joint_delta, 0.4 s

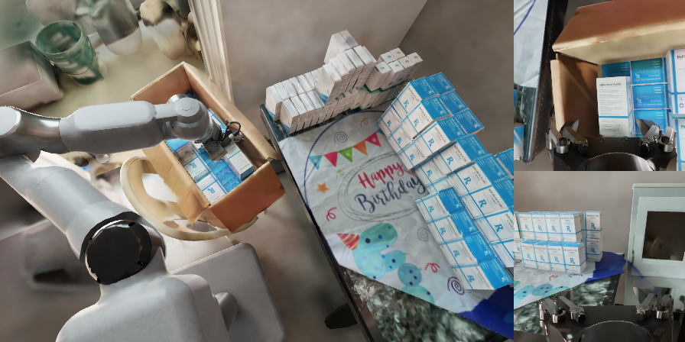R joints -99 63 71 134 36 -34 -25, 419 -331 174, 93 24 -29, 26 -97 2, 88. L joints 151 -32 -109 -129 3 19 62, 255 480 50, 30 7 -95, -93 -19 -31, 84. Camera 194 100 843, 13 33 -93, 93 -37 0

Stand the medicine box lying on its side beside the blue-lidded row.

L499504531505508501474499
